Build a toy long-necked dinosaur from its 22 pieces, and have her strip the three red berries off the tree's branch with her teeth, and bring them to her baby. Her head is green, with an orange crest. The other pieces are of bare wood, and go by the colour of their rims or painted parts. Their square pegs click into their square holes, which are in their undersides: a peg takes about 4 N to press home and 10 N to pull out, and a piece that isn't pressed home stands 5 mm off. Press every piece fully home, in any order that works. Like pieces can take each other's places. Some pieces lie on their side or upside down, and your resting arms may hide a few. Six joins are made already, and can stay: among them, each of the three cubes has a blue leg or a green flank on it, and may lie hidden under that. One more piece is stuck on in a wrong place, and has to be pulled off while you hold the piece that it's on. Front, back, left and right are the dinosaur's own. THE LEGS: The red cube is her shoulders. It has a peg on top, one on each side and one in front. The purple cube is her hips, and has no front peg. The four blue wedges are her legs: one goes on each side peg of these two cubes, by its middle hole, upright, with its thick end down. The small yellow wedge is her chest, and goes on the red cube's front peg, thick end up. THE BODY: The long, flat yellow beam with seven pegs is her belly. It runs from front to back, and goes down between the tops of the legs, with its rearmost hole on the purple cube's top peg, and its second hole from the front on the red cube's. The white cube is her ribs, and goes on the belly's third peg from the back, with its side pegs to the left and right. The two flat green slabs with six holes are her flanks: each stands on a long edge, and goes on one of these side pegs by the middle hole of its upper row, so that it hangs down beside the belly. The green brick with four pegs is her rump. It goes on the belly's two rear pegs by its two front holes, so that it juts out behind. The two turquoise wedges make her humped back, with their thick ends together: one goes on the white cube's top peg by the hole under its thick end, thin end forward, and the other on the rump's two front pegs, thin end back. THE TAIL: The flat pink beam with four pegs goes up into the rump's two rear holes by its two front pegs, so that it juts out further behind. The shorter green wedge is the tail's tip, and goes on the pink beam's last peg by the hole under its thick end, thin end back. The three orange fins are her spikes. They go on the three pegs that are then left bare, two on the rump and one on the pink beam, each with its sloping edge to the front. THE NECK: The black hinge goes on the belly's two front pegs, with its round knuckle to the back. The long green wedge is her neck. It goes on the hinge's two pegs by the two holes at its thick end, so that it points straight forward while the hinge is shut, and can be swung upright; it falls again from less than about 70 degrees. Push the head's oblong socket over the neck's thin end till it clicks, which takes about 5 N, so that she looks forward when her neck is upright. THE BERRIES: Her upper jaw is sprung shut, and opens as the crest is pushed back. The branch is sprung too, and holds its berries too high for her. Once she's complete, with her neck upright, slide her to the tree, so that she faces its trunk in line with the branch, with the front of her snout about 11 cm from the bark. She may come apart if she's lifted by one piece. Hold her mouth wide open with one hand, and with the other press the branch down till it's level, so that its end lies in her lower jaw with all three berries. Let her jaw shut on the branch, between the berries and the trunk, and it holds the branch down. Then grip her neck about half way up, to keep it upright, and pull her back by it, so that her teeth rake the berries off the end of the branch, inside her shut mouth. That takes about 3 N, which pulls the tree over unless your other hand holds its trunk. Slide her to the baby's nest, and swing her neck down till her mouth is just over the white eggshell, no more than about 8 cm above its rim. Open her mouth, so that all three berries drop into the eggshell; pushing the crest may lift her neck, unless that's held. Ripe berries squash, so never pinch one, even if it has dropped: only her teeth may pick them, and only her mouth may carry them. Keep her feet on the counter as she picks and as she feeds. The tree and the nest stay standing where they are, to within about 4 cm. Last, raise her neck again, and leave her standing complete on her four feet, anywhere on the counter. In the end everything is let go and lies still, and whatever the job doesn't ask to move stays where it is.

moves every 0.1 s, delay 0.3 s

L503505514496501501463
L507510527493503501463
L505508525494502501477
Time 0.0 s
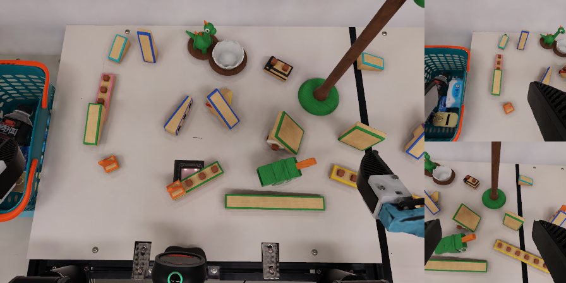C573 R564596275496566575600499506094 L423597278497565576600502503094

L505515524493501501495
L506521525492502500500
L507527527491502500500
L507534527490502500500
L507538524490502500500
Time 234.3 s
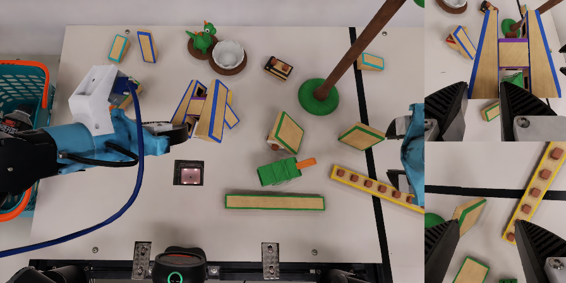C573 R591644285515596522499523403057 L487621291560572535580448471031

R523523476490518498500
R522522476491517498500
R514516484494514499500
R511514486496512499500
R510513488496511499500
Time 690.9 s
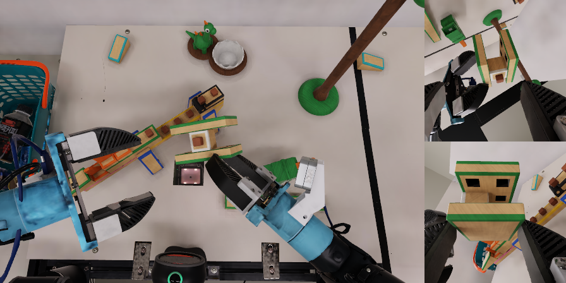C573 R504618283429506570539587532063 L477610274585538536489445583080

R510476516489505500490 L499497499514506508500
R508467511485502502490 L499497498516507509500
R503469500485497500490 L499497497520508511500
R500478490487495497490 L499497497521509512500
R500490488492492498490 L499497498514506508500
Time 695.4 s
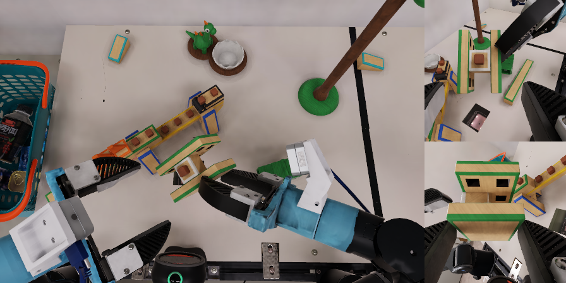C573 R500615270412531535544583536063 L481611263573547549551510414080

L500500507500497498500
L500500507500497498500
L500500507500497498500
L500500507500497498500
L500500507500497498500
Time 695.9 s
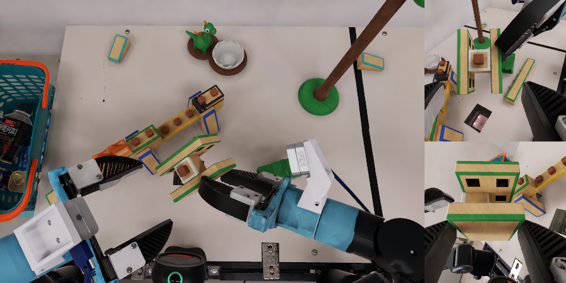C573 R500615270412531535543583536063 L481612263573547549551510414080

L500500507500497498500
L500500507500497498500
L500500507500497498500
L500500506
L500500504
L500500502
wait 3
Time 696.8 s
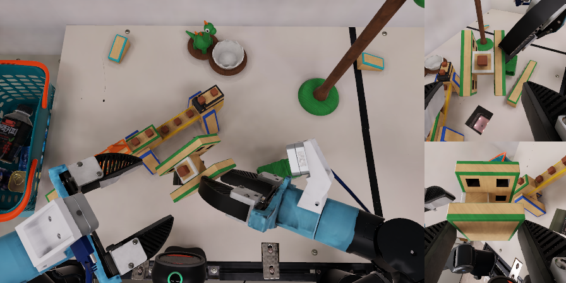C573 R500615270412531535543583536063 L481612265573546551553510416080

L506504506
L511507510
L514509511499500501500
L513508509
L509504505
L507502504
L507502504
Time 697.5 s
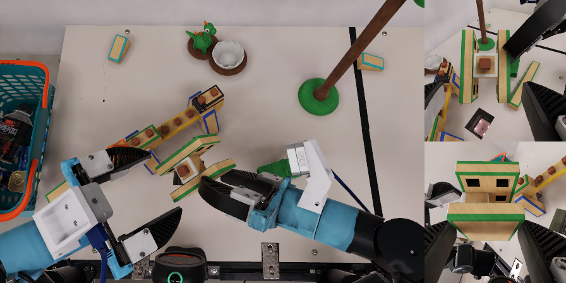C573 R500615270412531535543583536063 L485615268572548550553509416080

L507503504
L507503504
L507504504
L506503503
L504502501
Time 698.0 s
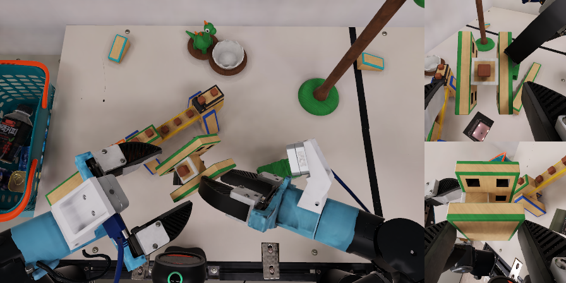C573 R500615270412531535543583536063 L488616270572547550553509416080

L502501500
L501500499500500500460
L501500499500500500460
L501500499500500500460
L501500500501500500460
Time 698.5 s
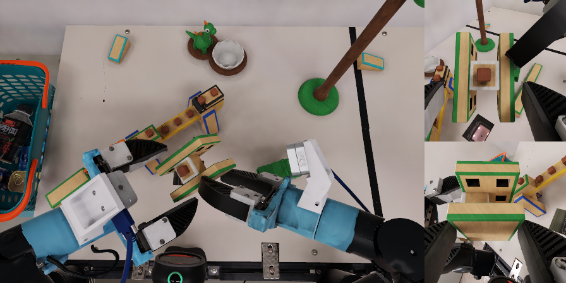C573 R500615270412531535543583536063 L489617271572547551553509416067

L501500500501500500460
L500500500501500500460
L500500499
hold
hold
